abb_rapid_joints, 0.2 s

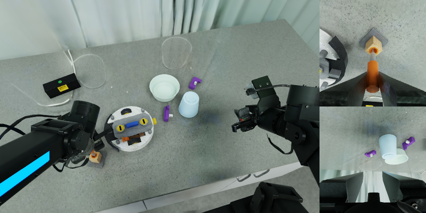R joints -25 45 28 -30 -22 -21, 248 -297 210, 71 7 -70, -10 100 0, 35. L joints -25 90 47 -31 -12 -43, 288 161 118, 29 9 -95, -33 94 -1, 18. Camera 28 15 713, 50 -15 -85, -26 -96 1
T_ROB_R: MoveAbsJ [-24.8,45.3,28.3,-29.6,-21.5,-21.1], vmax, fine, tool0;
T_ROB_R: g_MoveTo 35.2;
T_ROB_L: MoveAbsJ [-25.1,90.4,47.0,-31.1,-12.4,-43.3], vmax, fine, tool0;
T_ROB_L: g_MoveTo 17.7;

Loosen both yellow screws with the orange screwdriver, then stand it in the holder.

T_ROB_R: g_MoveTo 35.9;
T_ROB_L: MoveAbsJ [-25.0,92.6,45.6,-27.2,-12.8,-43.2], vmax, fine, tool0;
T_ROB_L: g_MoveTo 0.0;
